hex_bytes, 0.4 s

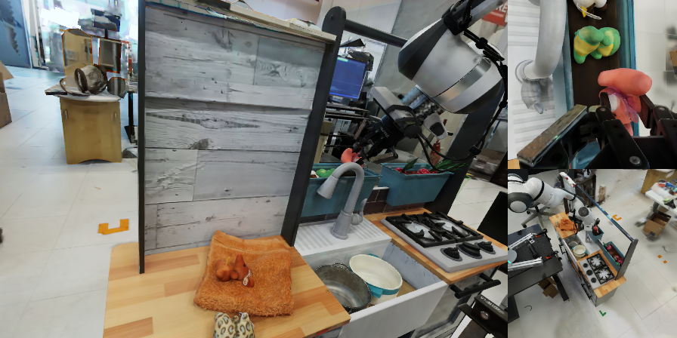R 318 182 658, -43 86 29, -32 -44 84, 34. Camera 497, 6 37 93, 99 -16 0

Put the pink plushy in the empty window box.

7D47C68848497FD81FFFF
